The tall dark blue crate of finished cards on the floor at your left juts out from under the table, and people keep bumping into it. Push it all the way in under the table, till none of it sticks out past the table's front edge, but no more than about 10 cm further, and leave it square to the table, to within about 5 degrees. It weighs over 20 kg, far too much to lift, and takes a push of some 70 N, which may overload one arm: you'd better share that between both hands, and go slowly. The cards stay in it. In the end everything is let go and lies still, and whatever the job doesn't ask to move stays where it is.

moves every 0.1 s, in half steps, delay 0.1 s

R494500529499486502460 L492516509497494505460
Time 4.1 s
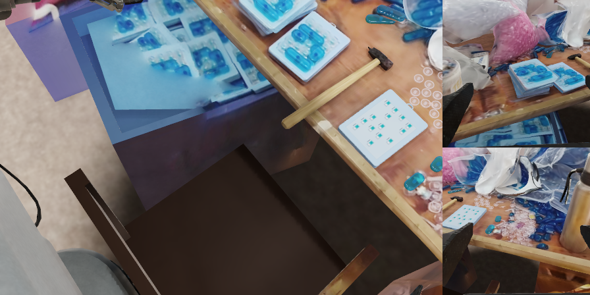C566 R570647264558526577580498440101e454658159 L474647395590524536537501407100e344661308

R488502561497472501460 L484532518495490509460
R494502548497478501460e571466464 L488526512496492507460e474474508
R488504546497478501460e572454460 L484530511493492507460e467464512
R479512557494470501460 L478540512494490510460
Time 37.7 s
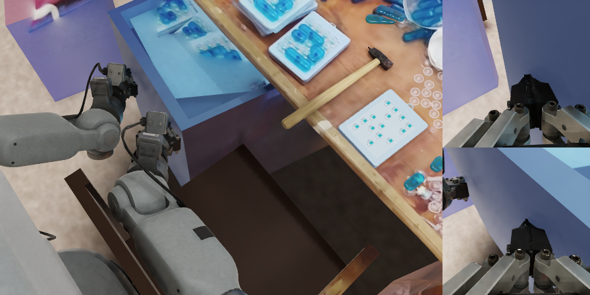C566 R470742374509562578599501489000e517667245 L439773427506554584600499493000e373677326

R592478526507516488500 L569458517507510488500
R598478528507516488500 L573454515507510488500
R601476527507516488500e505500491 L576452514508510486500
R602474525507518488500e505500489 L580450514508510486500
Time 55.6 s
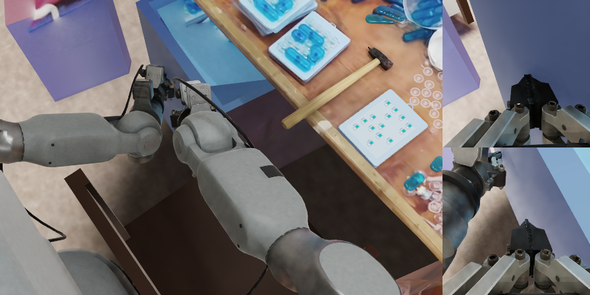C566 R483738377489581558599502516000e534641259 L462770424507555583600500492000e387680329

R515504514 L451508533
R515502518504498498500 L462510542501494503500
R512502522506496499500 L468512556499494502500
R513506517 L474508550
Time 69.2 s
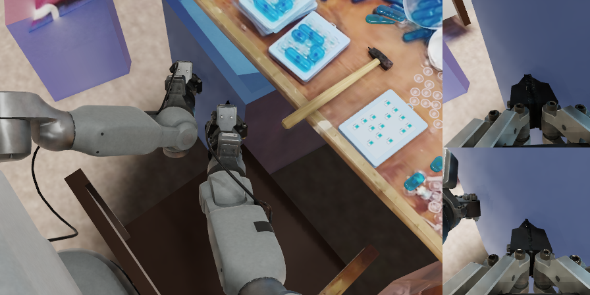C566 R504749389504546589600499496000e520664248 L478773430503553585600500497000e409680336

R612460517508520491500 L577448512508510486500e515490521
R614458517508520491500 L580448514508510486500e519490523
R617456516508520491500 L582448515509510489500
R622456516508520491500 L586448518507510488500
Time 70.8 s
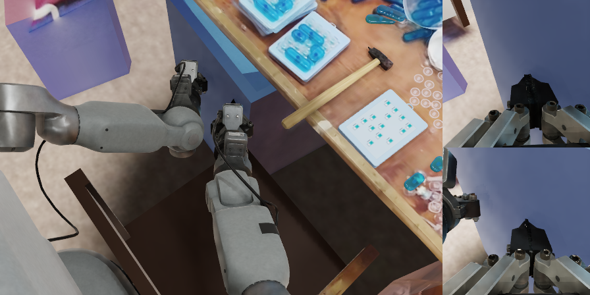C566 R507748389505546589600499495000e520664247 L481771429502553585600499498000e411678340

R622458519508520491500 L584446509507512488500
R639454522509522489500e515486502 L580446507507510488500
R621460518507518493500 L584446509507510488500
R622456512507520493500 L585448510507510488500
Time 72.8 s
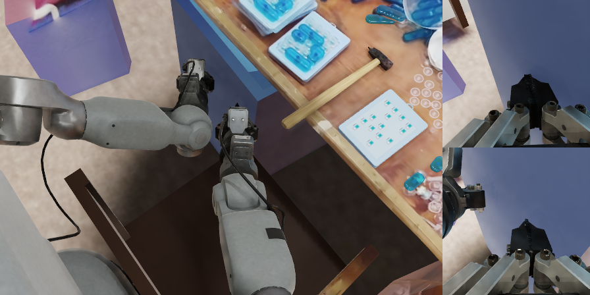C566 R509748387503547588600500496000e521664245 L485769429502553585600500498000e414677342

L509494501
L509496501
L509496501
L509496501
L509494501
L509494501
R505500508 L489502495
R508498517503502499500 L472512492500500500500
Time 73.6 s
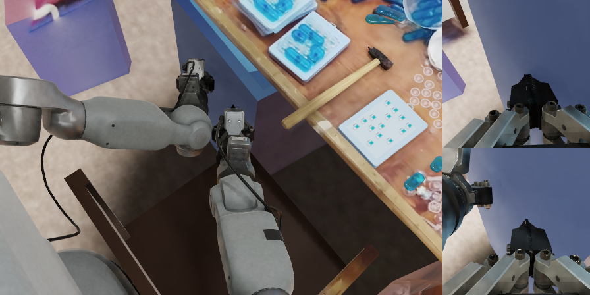C566 R507749386502547588600500498000e521664244 L485769429502553585600500498000e414677342

R510496525 L468528506498496503500
R510496530504502500500 L469540521499494506500
R513496520 L485524521
R519496512501504498500 L495508511499498502500
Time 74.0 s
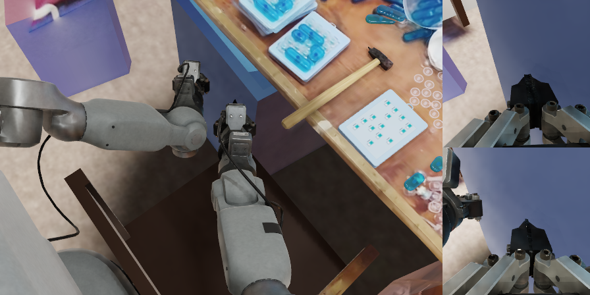C566 R508749390502546589600500497000e519664248 L482773430501553585600501498000e415677341

R523492509 L509496508499500497500
R524488510502504497500 L513494506501502498500
R536484510504506498500e497502498 L521488508502502497500
R549478512505510496500 L529482511503504495500
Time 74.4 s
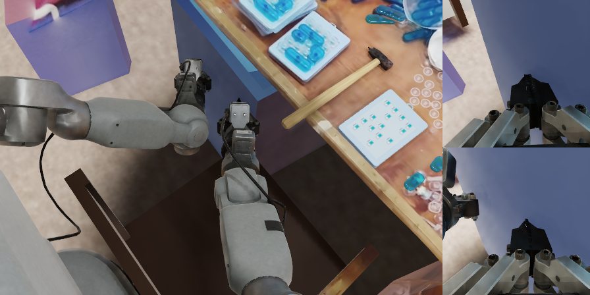C566 R510749391504546589600499497000e519664248 L483773432502553585600500498000e416677342

R563474513505512496500 L539476513504506493500
R573470515506514494500 L551468513505508491500
R581468517506514494500 L558464512505508491500
R590466518506516494500 L564458511505508489500
R593464517507516493500 L566456510505510489500
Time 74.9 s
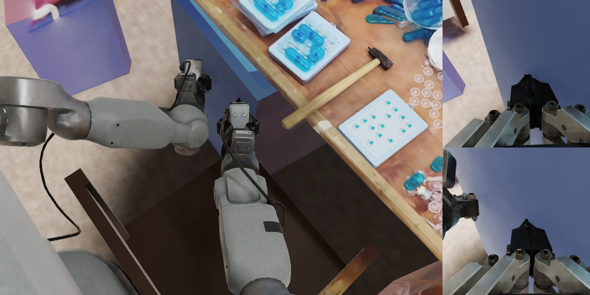C566 R510749391504546589600499496000e518665248 L483773432502553585600500498000e417677342

R596460512507518493500 L570452508506510490500
R598456509507518493500 L574450510507510488500
R602456509507518493500 L575452511507510488500
R603458512507518493500 L579452513507510488500
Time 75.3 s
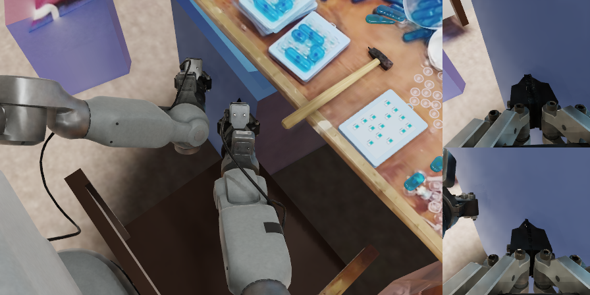C566 R511749390504546589600499496000e518665247 L483773431502553585600500498000e416677342

R605460516507518493500 L582452515507510488500
R609460518507516493500 L584450512507510488500
R611460519506516494500 L586448509507512488500
R611460514506518494500 L587446507507512488500e518488516
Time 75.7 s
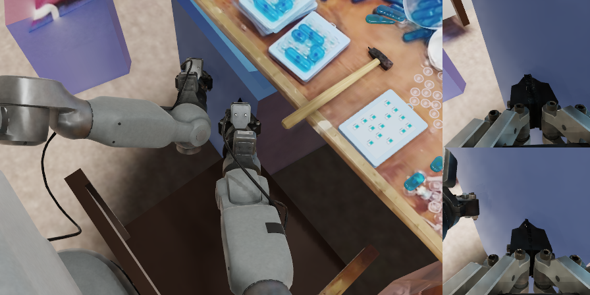C566 R511748390503546589600499497000e519665247 L484773432501553585600500499000e417676342

R611456510507520493500 L602442514508514486500e529486518
R613454507507520493500 L592450515507512488500
R631450513508522491500e517488492 L610444521509514485500e540486511
R617458516507518493500 L594450518507514488500
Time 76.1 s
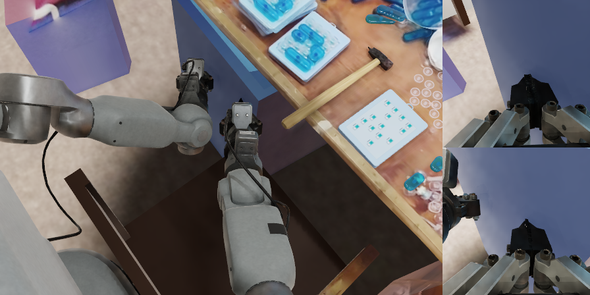C566 R511748390503546589600499497000e519664246 L484772431500553585600500500000e418676343

R642450524508524491500e512490503 L609442518509516485500e530488512
R616458522507520493500e507492504 L613438527509516485500e535486515
R665442538509528489500e510488511 L613440530509518485500e538486514
R500500500500500500500 L500500500500500500500
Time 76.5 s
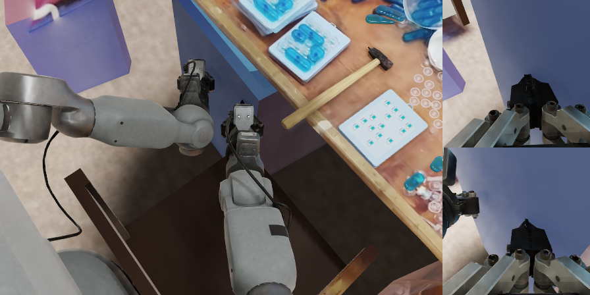C566 R510750388502547588600500498000e519665246 L483773430499554584600501501000e418676343

R500500500500500500500 L500500500500500500500
L488498497
R484504495 L469514493498496503500
L487508499
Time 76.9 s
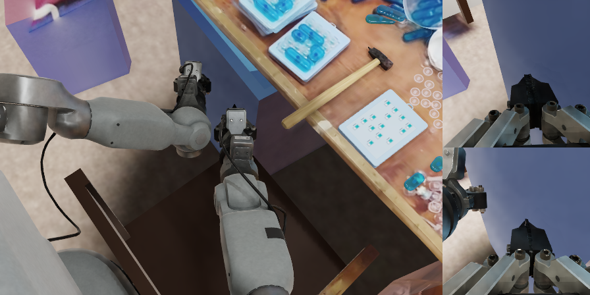C566 R507750387500548588600500500000e520665245 L482773429499554584600501501000e416676343

L492504497
L489504498
L491506499
L493504500
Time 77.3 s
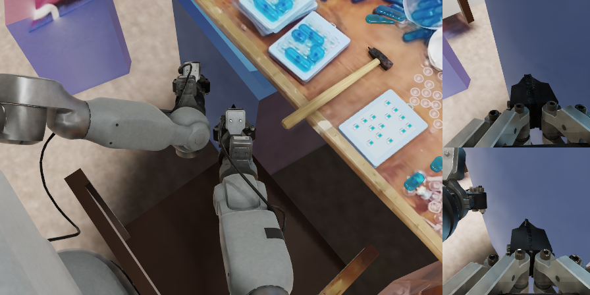C566 R507750387500548588600500500000e520665245 L481774429498554584600501501000e416676343

L496502500
hold
hold
R505496508502502501500 L507502497
R509492515503504499500 L512504496500502500500
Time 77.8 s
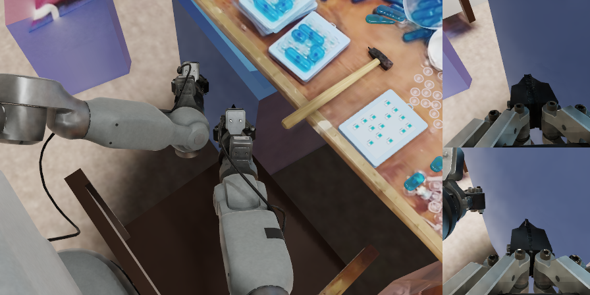C566 R507750387500548588600500500000e519665245 L480774429498554584600501502000e416676342

R510488525504506500500 L517506496502504501500
R507486528504506500500 L515506498503506499500
R510492518 L514502499
R513496510 L512496503
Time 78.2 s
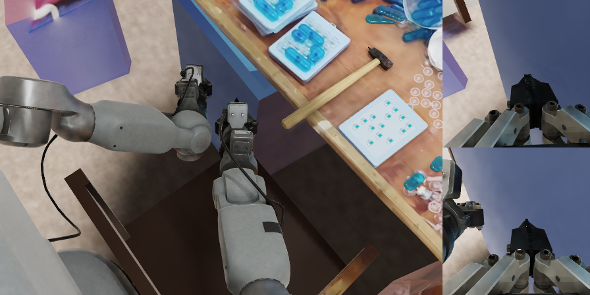C566 R509749391503546589600500497000e518665248 L483775428500554584600501500000e418677341

R521494508501502498500 L520490505501502498500
R524488510503504499500 L526486507502504497500
R531484510504506498500 L532482508503504495500
R545480511505508496500 L537478509504506493500
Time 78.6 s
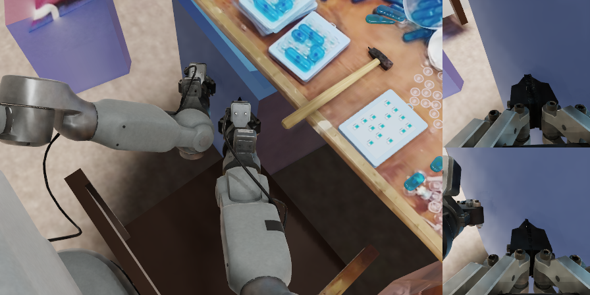C566 R511749391503546589600500496000e518665248 L486774429501553585600500499000e420676342

R555476513505510496500 L549474512504508493500
R568472516506512494500 L560466513505510491500
R574470517506514494500 L565462512506510490500
R580466514506516494500e504498498 L574456510507510488500
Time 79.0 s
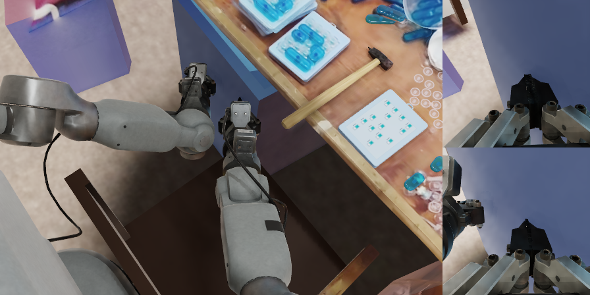C566 R511749391503546589600499497000e518665248 L486774429501553585600499499000e420676342

R585462510506516494500e508496491 L576452510507512488500
R587458507506516494500 L581450510507512488500
R591460509507516493500 L583448511507512488500
R590464514506516494500 L587448511507512488500
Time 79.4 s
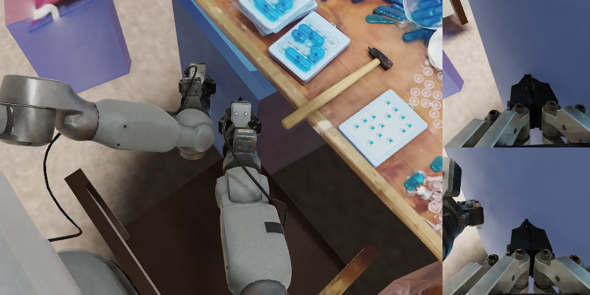C566 R511748391504546589600499496000e518666247 L486774429501553585600499499000e420676342

R610460521507518493500e512488507 L590448514508512486500
R596464519507516493500 L592448515508512486500
R598460513507516493500 L594446511507514485500
R598458509506516494500 L595444509507514485500
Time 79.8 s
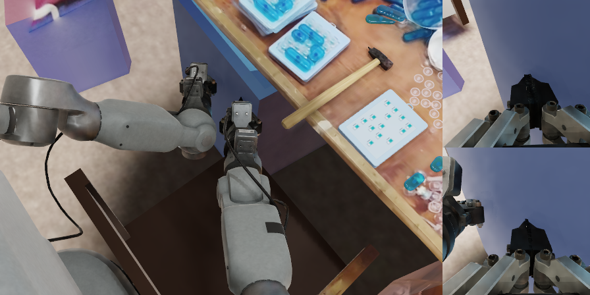C566 R512748391504546589600499496000e518666247 L486774429500553585600500500000e421676342

R600458510506516494500 L596442508508514486500
R600460513506516494500 L599442507508514486500
R603462516507516493500 L602442509508514486500
R605462516507518493500 L620436515509518485500e534484514
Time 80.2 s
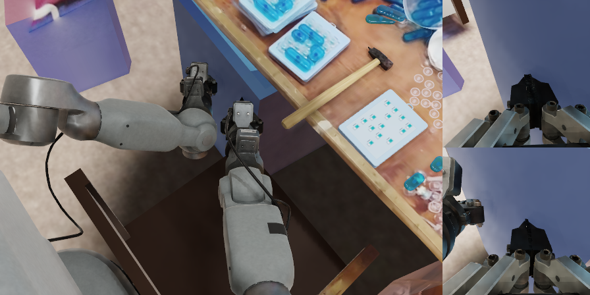C566 R512748391503546589600499497000e518665246 L486774429500553585600500500000e421676342

R607460514507518493500 L607444514508516486500
R607458514507518493500 L605440509508516486500
R605460513507516493500 L605438506508516486500
R605460513507516493500 L620432511511518483500e529488511
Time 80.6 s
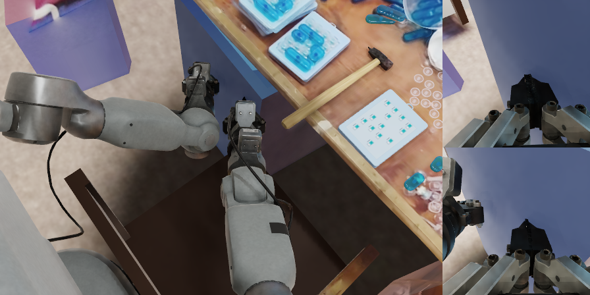C566 R513748391503546589600499497000e519665246 L488774429500553585600500500000e423675342

R608460515507518493500 L607442514508514484500
R608460515507518493500 L608440515508514484500
R608460515506518494500 L609440513508516486500
R608458512506518494500 L627434519511518483500e541486506
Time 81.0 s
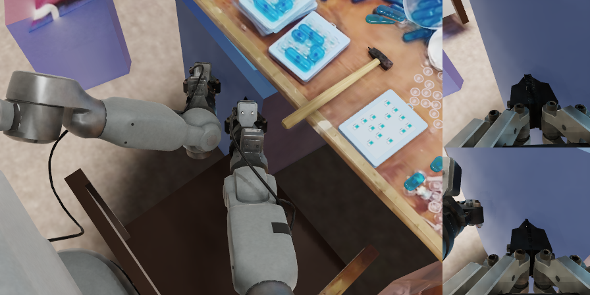C566 R514748391503546589600499497000e519665246 L488773429499553585600500501000e424675343

R606456507507518493500 L633432521511520483500e541484506
R609454506507518493500 L609438518508514486500
R621452509508520491500e521484492 L662418534513524480500e558478510
R610458512507518493500 L616436522507512485500
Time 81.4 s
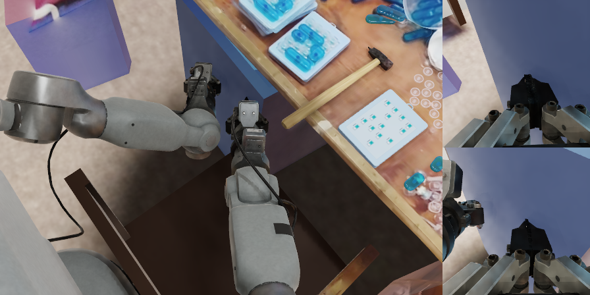C566 R515747390503546589600500497000e520665246 L488774429500554584600500500000e424675343

R605460513507518493500 L642428533513522482500e551480508
R603460512507518493500 L635424525512518481500e544482508
R604460510507518493500 L670410541515524479500e564476511
R607458510507518493500 L615434527509512485500
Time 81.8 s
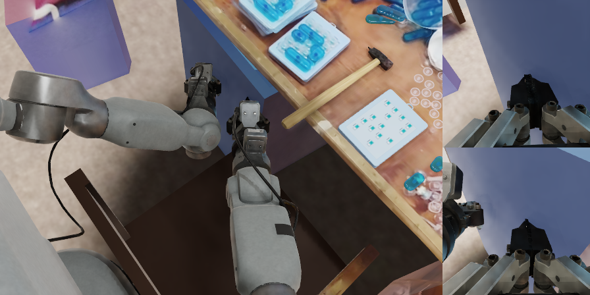C566 R515747390503546589600500497000e520664246 L488775429500554584600500500000e425675343

R604460510507516493500 L644420537515522483500e554478508
R500500500500500500500 L500500500500500500500
R500500500500500500500 L500500500500500500500
R512496500 L499496494
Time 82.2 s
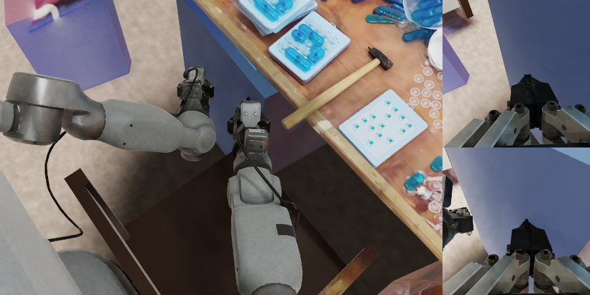C566 R516747390503546589600499497000e520664245 L485777428498555583600502502000e423675342

R512496500 L484508492
R511496502 L496502500
R511496502
R511496502
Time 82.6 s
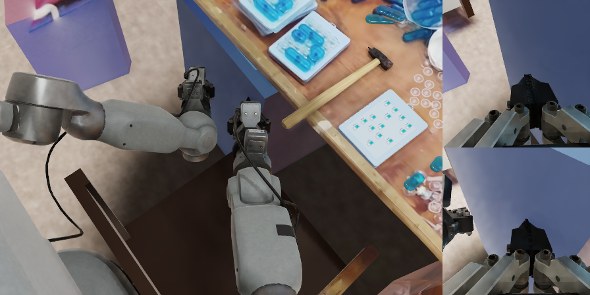C566 R516746390503546589600499497000e520664245 L484778427497556583600502503000e423675343

R498500499 L507484504503502499500
R485504498 L514468511504504498500
R480510509502498501500 L517460515504506498500
R477516521 L516460512504506498500
R489512517 L516476508
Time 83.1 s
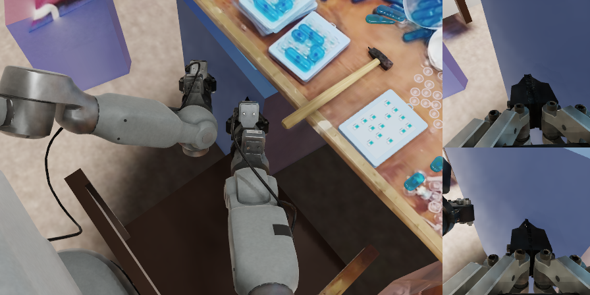C566 R515747390504545589600499496000e519665246 L485772429498554584600501501000e420675345

R502506508 L517490503
R514500504500502500500 L520490503502502497500
R522492506501506498500 L523488505503504495500
R535486508502508497500 L526484507503504495500
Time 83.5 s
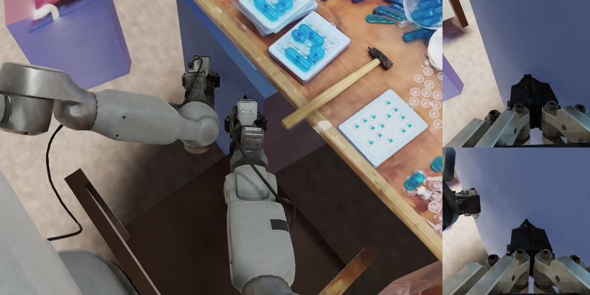C566 R514749392503546589600499497000e517665248 L488769431501553585600499499000e419674346

R548480506504508498500 L538478507503506495500
R560474509505510496500 L549472509504508493500
R572470509506512494500 L559466511505510491500
R579470513506514494500 L565460509506510490500
R585466515506516494500 L570454508507510488500
R589466515507516493500 L574452506507512488500
R593464513507516493500 L577450508506512487500
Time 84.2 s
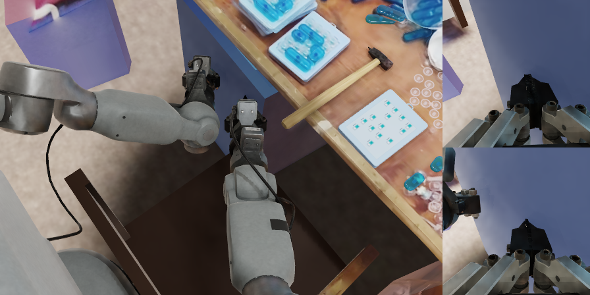C566 R514749392503546589600499497000e517665248 L488769431501553585600499499000e419674346

R595460509507516493500 L579450509506512487500
R597460511507516493500 L581452510507512488500
R599460512507516493500 L583450511507512488500
R616458518507518493500e512490503 L585448510507512488500
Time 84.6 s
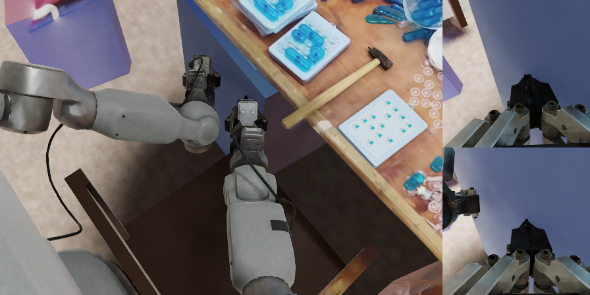C566 R514748392503545589600499497000e518665248 L489768430501553585600499499000e419674347

R604462517504516493500 L587446507508512486500
R605460513506518494500 L590446506508512486500
R621458518507522493500e515486507 L589446508507512488500
R605462516506518494500 L591446509507512488500
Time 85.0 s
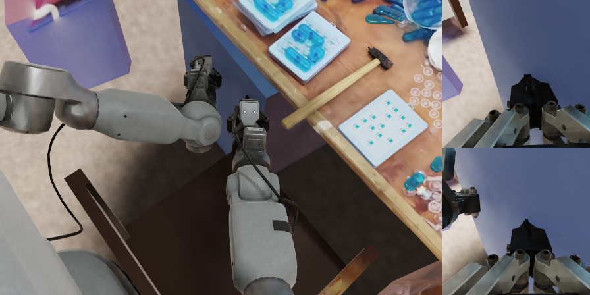C566 R515748392503545589600499498000e518665248 L489768431501553585600499500000e420674347

R606460511506518494500 L591446509508512486500
R603458507506518494500 L590448511508512486500
R600456505507516493500 L590448511508514486500
R616452510507518493500e521484496 L590448511507514488500
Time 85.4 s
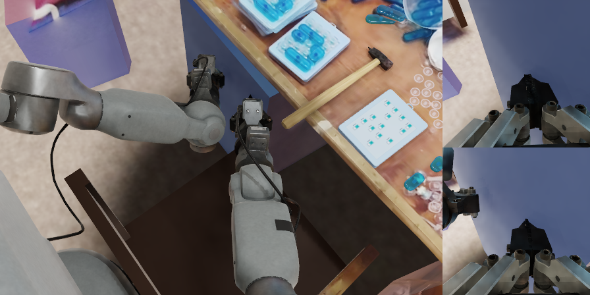C566 R517748392503546589600499497000e518665248 L491768430500553585600499500000e422673346

R603460512506516494500 L592444507507514488500
R626454521507520493500e518482509 L592442503508514486500
R603458519507516493500 L596440501508514486500
R604456515507516493500 L595442502508514486500
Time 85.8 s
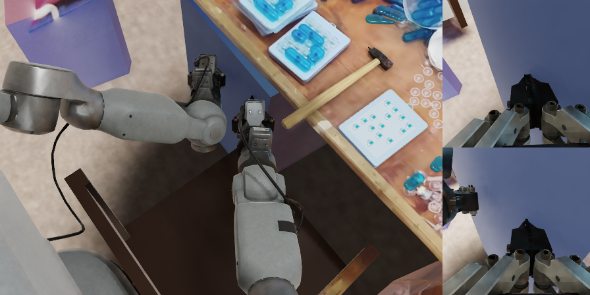C566 R518748391503546589600499497000e519665248 L492767430500553585600500500000e422673346

R619454524507518493500e513484513 L596444505508514486500
R608458520507518493500 L599444507508514486500
R605456513507518493500 L596446508508514486500
R600456513507516493500 L592448510508514486500
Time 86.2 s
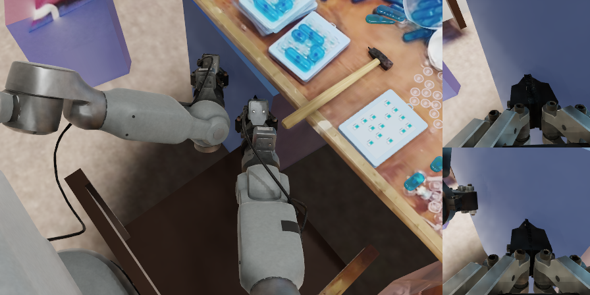C566 R520748392503546589600499497000e519664248 L494766430501553585600499500000e423673346

R594454511506516494500 L587448511507514488500
R607452517509516494500e518484504 L588448510507514488500
R596458519509514494500 L591444505507514488500
R595458517507516493500 L591440502508514486500
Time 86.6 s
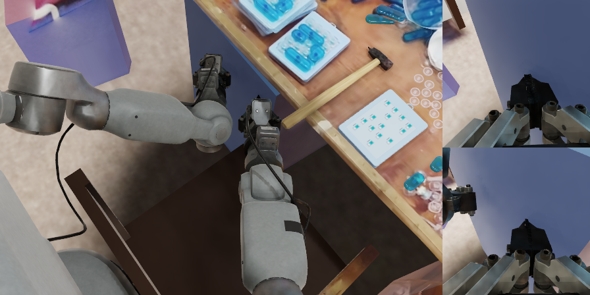C566 R522747391504546589600499497000e520664247 L495766430501553585600500499000e425673346

R608454522507518493500e514484511 L592442503508514486500
R615452524509518494500e515482514 L595444507508514486500
R619450529509518494500e513482517 L612438513509516485500e535484512
R601456527507516493500 L599444512508514486500
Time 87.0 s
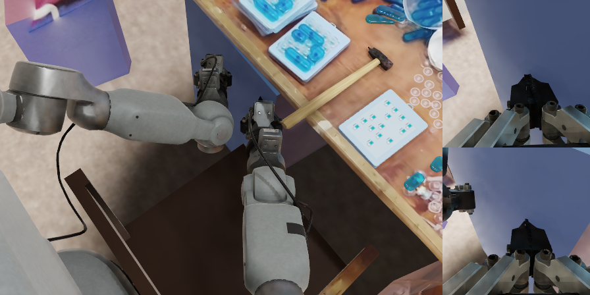C566 R521748390503546589600500497000e520664247 L495766430500553585600500500000e425673346

R634444543510522492500e510480530 L596440505508516486500
R599454530507516493500 L598438502507516485500
R630442548511522490500e507480535 L595436498507514485500
R500500500500500500500 L500500500500500500500
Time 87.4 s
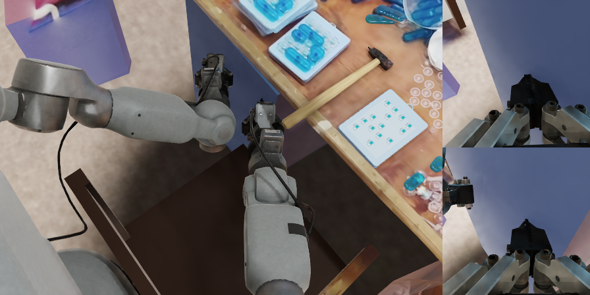C566 R524749390503547588600499497000e520664247 L496766430500553585600500500000e426672347

R500500500500500500500 L500500500500500500500
R494496499
R478508494
R488504497
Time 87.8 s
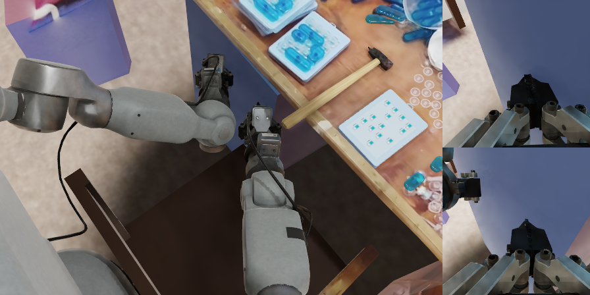C566 R521750388502548588600499498000e520664245 L496766429500553585600500500000e426672347

R491502499
R491502499
R476498483 L471494494
R462492467 L443490486
R453490459499498502540 L430492480500502500540
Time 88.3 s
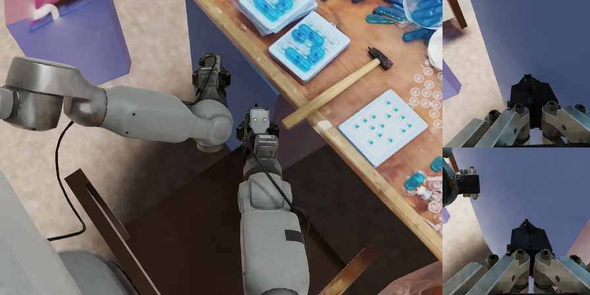C566 R520749387502548588600499498000e521664244 L494765429500553585600500500000e423672348

R450486460501498503540 L438490476500502500540
R454486464502498501540 L446490476498502499540
R460490470500498500540 L456492480498502499540
R467490477499498502540 L463494484500502500540e449504492
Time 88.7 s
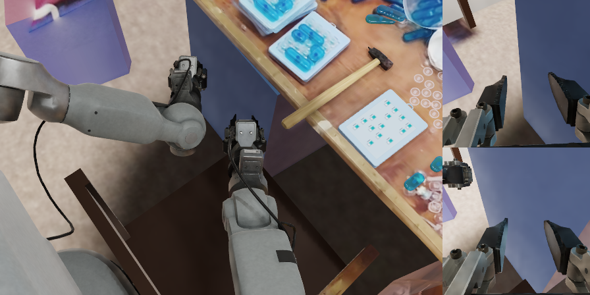C566 R512747378502548588600499498045e523665234 L479763426499553585600501500046e406672351

R474492481501498503540e495508474 L470494488501502498540e458506488
R480496483502500501534e493510477 L471498489498498499532
R483496485500500500521 L477496495500498500519
R488496493500500500509 L491496495501500498508
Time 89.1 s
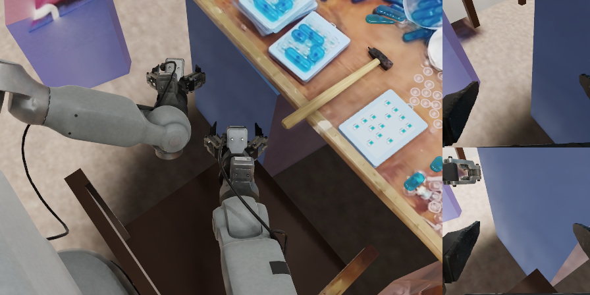C566 R508746374502548588600500498090e523666230 L473762424499553585600501500092e398673351

R491496495 L490498496
R490498494 L488498497
R489498491 L486498496
R487500490 L486498496
